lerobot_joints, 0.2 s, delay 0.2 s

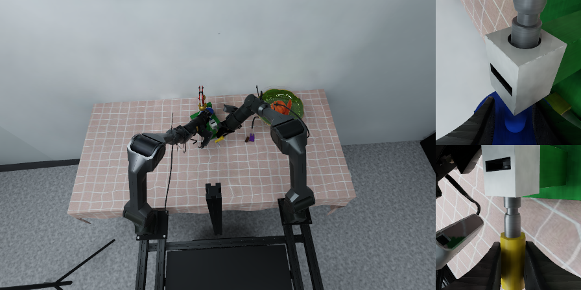R joints 17 122 -85 47 64 -30, 350 -31 80, -19 63 -75, 32 -68 -66, 18. L joints -28 119 -61 20 -24 87, 452 21 82, 71 -50 -50, -24 49 -83, 29. Camera -187 8 1011, 46 -2 -89, -8 -100 -2
{"right_j1.pos": 16.6, "right_j2.pos": 121.6, "right_j3.pos": -84.6, "right_j4.pos": 47.2, "right_j5.pos": 64.0, "right_j6.pos": -29.8, "right_grip.pos": 18, "left_j1.pos": -27.6, "left_j2.pos": 119.2, "left_j3.pos": -61.2, "left_j4.pos": 20.3, "left_j5.pos": -23.8, "left_j6.pos": 87.2, "left_grip.pos": 29}

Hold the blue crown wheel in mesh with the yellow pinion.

{"right_j1.pos": 16.6, "right_j2.pos": 121.6, "right_j3.pos": -84.6, "right_j4.pos": 47.2, "right_j5.pos": 64.0, "right_j6.pos": -29.8, "right_grip.pos": 0, "left_j1.pos": -26.6, "left_j2.pos": 112.0, "left_j3.pos": -53.6, "left_j4.pos": 20.7, "left_j5.pos": -23.0, "left_j6.pos": 86.7, "left_grip.pos": 30}
